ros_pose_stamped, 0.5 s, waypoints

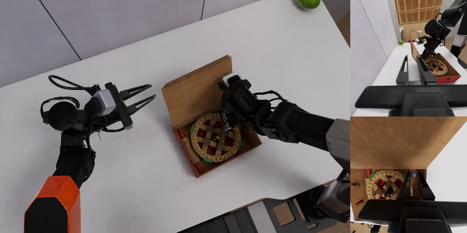R 338 -172 60, 50 5 -87, 8 -100 -1, 17. L 400 25 211, 9 -100 0, -99 -9 -10, 21. Camera 171 51 843, 24 -9 -97, -36 -93 0
right_pose: {position: {x: 0.3382, y: -0.1719, z: 0.0596}, orientation: {x: -0.965, y: -0.040, z: -0.259, w: 0.014}}
right_gripper: {position: 0.0168}
left_pose: {position: {x: 0.4001, y: 0.0253, z: 0.2112}, orientation: {x: 0.498, y: -0.502, z: 0.545, w: 0.451}}
left_gripper: {position: 0.0210}

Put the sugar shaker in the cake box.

right_pose: {position: {x: 0.3387, y: -0.1723, z: 0.0537}, orientation: {x: -0.966, y: -0.044, z: -0.255, w: 0.016}}
right_gripper: {position: 0.0289}
left_pose: {position: {x: 0.4000, y: 0.0252, z: 0.2110}, orientation: {x: 0.498, y: -0.502, z: 0.545, w: 0.451}}
left_gripper: {position: 0.0205}
